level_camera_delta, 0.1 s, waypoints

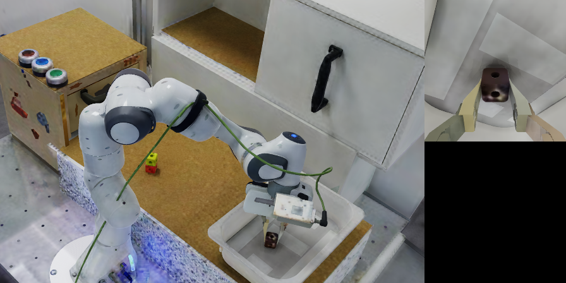R 269 1244 997, -6 96 -26, 98 1 -19, 35. Camera 1275, 5 66 75, 100 -7 0

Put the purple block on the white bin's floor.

R501504501501500500465
